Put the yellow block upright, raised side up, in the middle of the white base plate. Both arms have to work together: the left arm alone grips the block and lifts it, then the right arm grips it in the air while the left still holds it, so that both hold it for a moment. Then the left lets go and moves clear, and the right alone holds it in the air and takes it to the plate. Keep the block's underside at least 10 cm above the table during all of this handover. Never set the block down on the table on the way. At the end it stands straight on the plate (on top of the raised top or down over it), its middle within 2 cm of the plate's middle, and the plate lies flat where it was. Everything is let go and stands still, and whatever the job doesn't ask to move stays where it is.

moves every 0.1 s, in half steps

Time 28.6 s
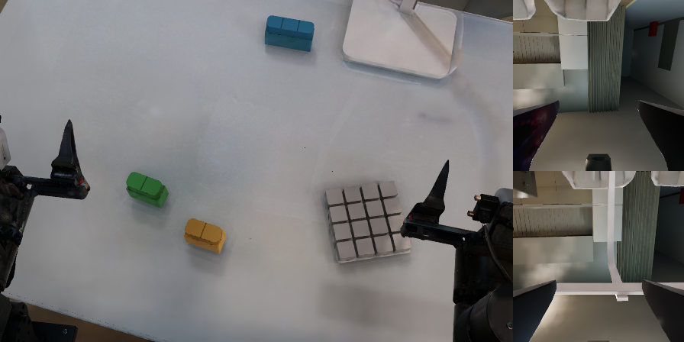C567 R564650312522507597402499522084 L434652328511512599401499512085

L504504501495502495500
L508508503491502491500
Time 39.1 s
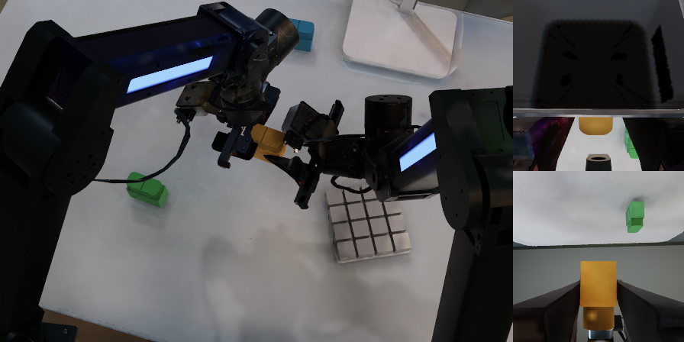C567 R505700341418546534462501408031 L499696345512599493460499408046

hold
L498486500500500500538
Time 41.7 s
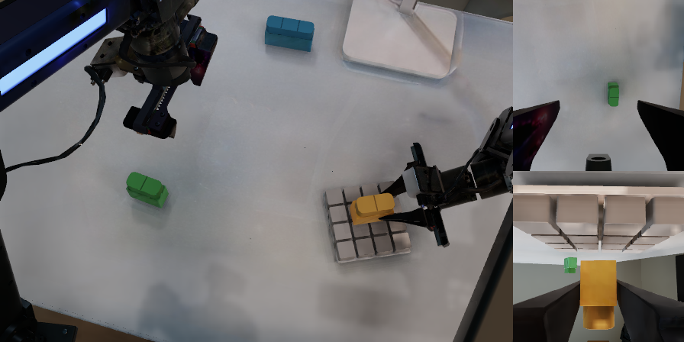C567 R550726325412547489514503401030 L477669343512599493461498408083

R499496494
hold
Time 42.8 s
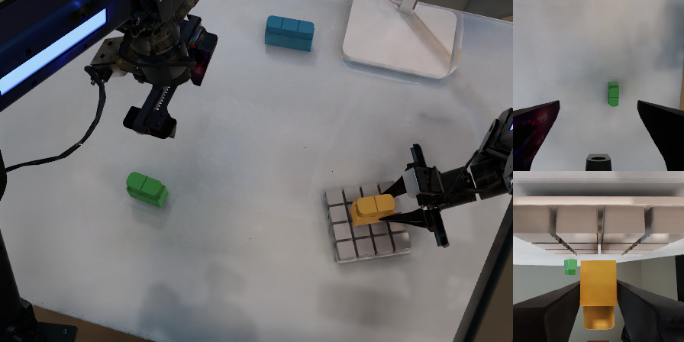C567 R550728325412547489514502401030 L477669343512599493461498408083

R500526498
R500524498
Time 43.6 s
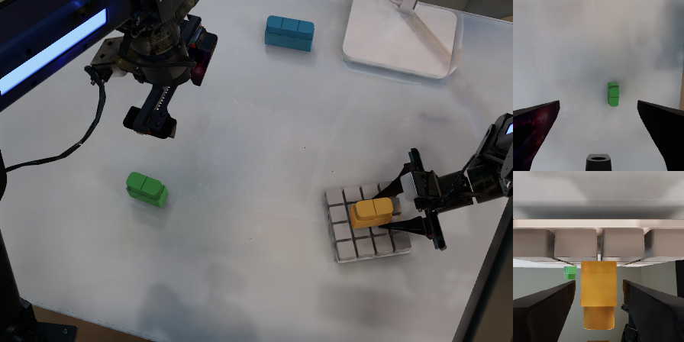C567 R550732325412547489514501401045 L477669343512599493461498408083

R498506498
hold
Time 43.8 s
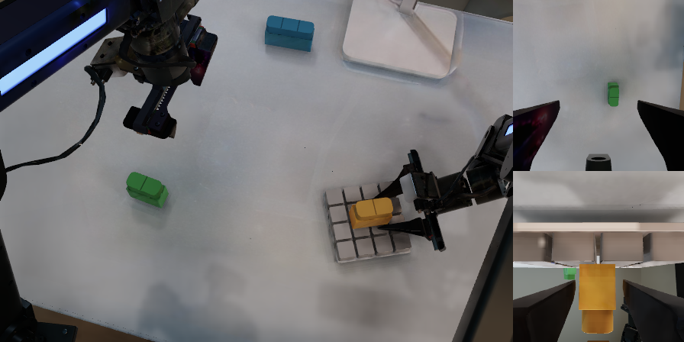C567 R550732325412546488514501401046 L477669343512599493461498408083

hold
R510488501502500500539
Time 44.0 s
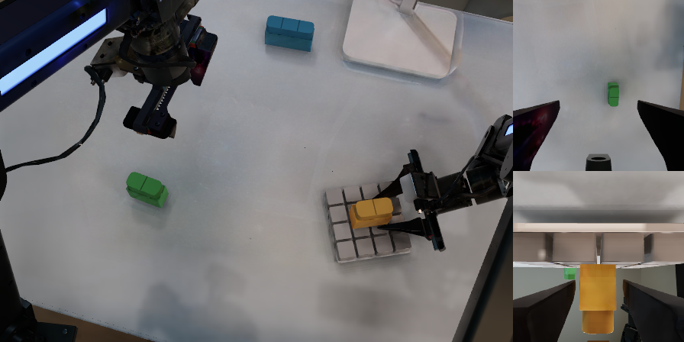C567 R550732325412546489514502401046 L477669343512599493461498408083

R521478503500500500539
R541450506509504495524
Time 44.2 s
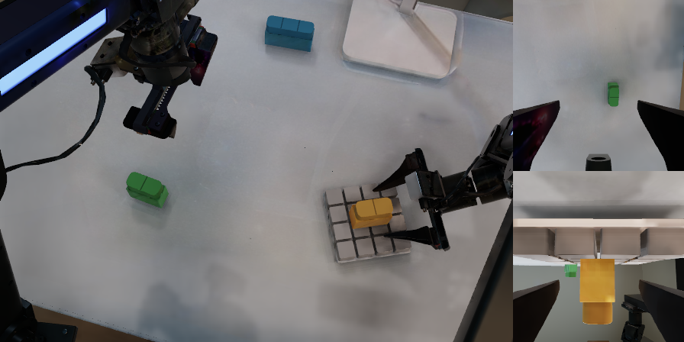C567 R552731325412546489513502401078 L477669343512599493461498408083

R554428509517506490506
R556418510528510482500
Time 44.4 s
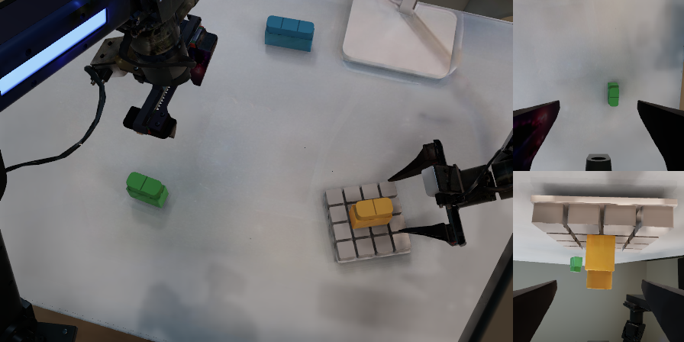C567 R557724326413548494510506401083 L477669343512599493461498408083

R545420508533514477500
R532444510528510480500
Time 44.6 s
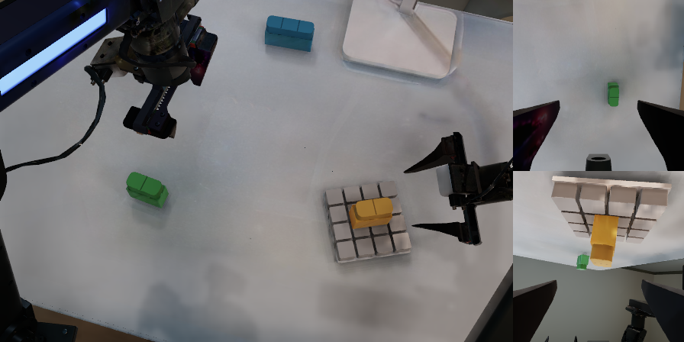C567 R562714327417555505506518402083 L477669343512599493461498408083

R524462513518506487500
R509484507507502495500
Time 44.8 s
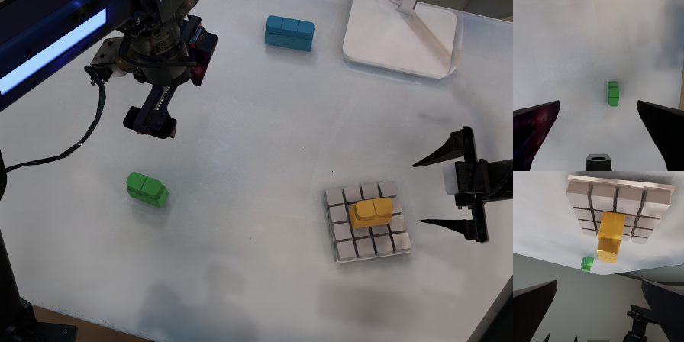C567 R563712327418557508505522403083 L477669343512599493461498408083

R505492505
R503498504
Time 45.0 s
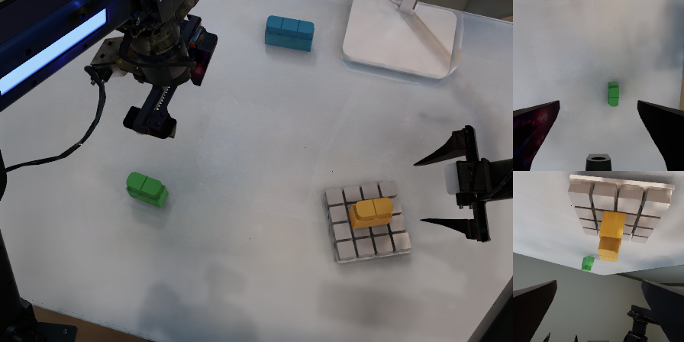C567 R563711327418557509505522403083 L477669343512599493461498408083

R503498504
R503498504
R503498506
R503498504
hold
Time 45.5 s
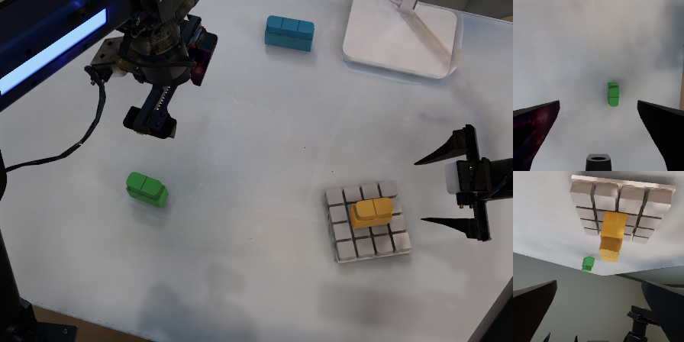C567 R564711328419558509505523403083 L477669343512599493461498408083

hold
hold
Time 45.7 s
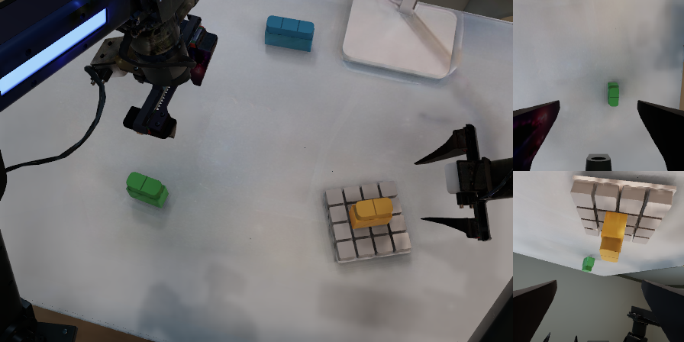C567 R564711328419558509505523403083 L477669343512599493461498408083

hold
hold
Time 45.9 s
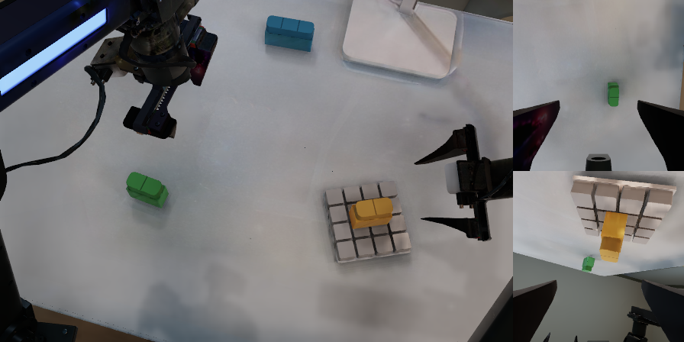C567 R564711328419558509505523403083 L477669343512599493461498408083

hold
hold
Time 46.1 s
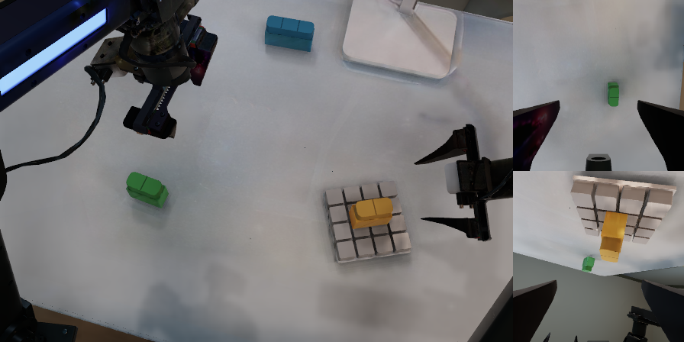C567 R564711328419558509505523403083 L477669343512599493461498408083

hold
hold
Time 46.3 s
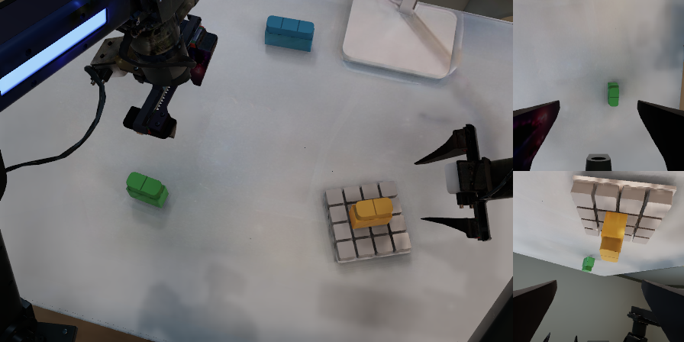C567 R564711328419558509505523403083 L477669343512599493461498408083

hold
hold
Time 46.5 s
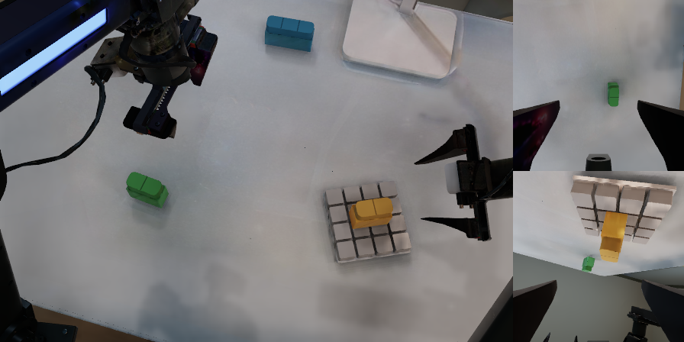C567 R564711328419558509505523403083 L477669343512599493461498408083

hold
hold
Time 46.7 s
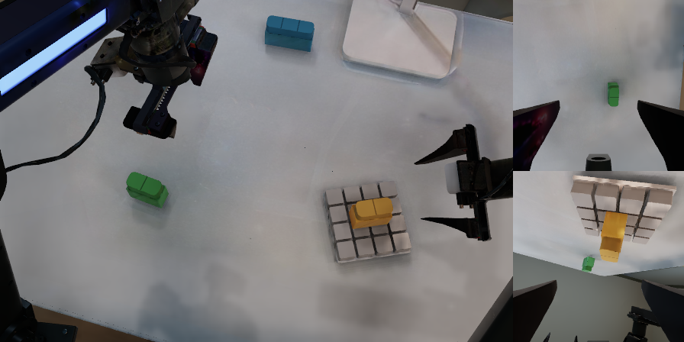C567 R564711328419558509505523403083 L477669343512599493461498408083

done
